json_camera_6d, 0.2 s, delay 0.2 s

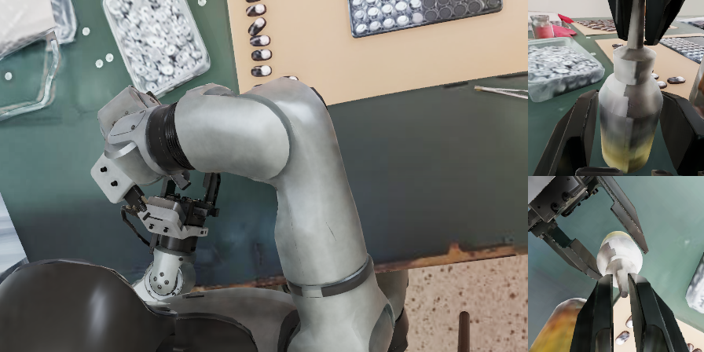R -100 -32 711, 13 13 98, -59 -78 18, 9. L -88 -30 761, 22 -97 -1, 94 22 -27, 42. Camera 767, -27 -1 -96
{"right": {"position": [-0.100, -0.032, 0.711], "rotation": [-0.794, 0.607, 0.030, -0.593, -0.785, 0.181], "gripper": 0.009}, "left": {"position": [-0.088, -0.030, 0.761], "rotation": [-0.266, -0.052, -0.963, 0.938, 0.216, -0.271], "gripper": 0.042}}

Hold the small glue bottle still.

{"right": {"position": [-0.099, -0.029, 0.711], "rotation": [-0.825, 0.564, 0.034, -0.550, -0.816, 0.177], "gripper": 0.000}, "left": {"position": [-0.085, -0.026, 0.760], "rotation": [-0.266, -0.052, -0.963, 0.945, 0.181, -0.271], "gripper": 0.000}}
